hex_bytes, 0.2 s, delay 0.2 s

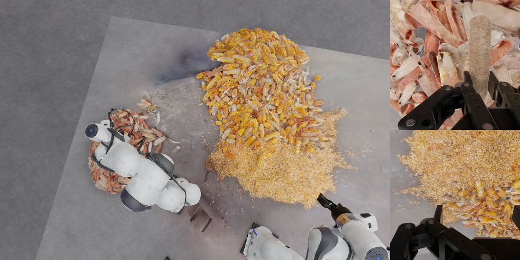R 643 990 -125, 22 89 39, -87 0 49, 88. L -477 1240 207, 2 100 4, -67 5 -74, 25. Camera 1374, 0 98 21, 100 0 0

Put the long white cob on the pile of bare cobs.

8008008008008008000128097F387280C80C811FFF
